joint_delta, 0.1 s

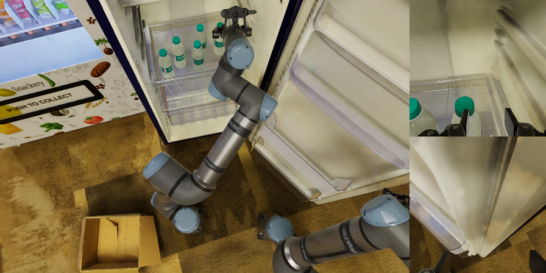R joints -139 -75 -44 -131 111 -45, 142 -443 726, 49 -1 -87, -1 -100 0, 88. L joints 56 -75 44 -105 -56 -27, 717 79 703, 81 12 -57, 14 -99 -2, 43. Camera 31 78 1490, 30 7 -95, 9 -100 -5

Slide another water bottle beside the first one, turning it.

L536543430558487487499
